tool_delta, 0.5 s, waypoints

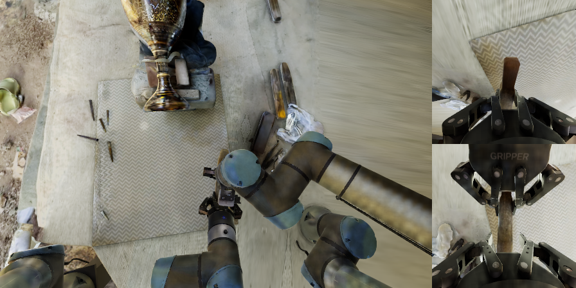R 97 689 37, 0 100 0, -99 0 12, 69. L 90 701 -32, 7 83 56, -99 0 12, 35. Camera 820, 11 97 21, 99 -11 0

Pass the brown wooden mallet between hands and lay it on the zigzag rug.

R500500464499500500509 L500500500500500500465
